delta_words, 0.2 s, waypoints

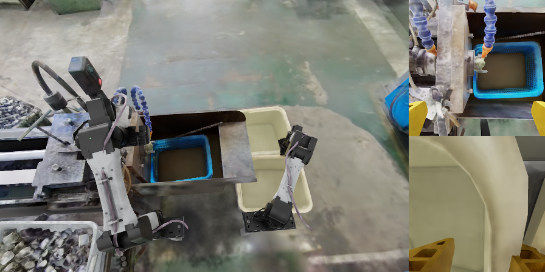R 475 1249 568, -1 98 22, 6 22 -97, 41. L -266 643 346, -3 87 50, 100 -1 8, 94. Camera 1397, -1 88 47, 100 1 0

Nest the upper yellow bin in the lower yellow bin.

R left 11 down 7 away 4 tipnear 1 ccw 1 L right 0
